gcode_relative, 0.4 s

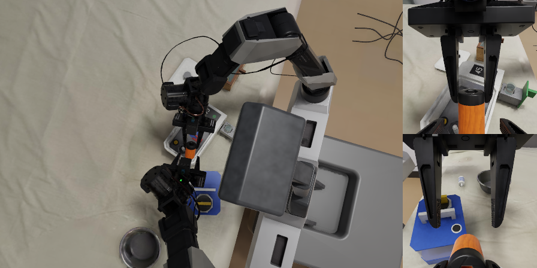R 298 -41 198, -7 70 -71, 100 9 -1, 30. L 294 4 213, 6 -71 -71, -100 -9 0, 47. Camera 235 71 1062, 5 -17 -98, -96 -28 0

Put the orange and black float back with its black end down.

T1 G91 G1 X0.6 Y0.8 Z0.5 A0.1 B-0.1 C0.0 S16.8
T2 G91 G1 X3.5 Y-24.3 Z-26.3 A0.0 B0.0 C0.1 S48.0
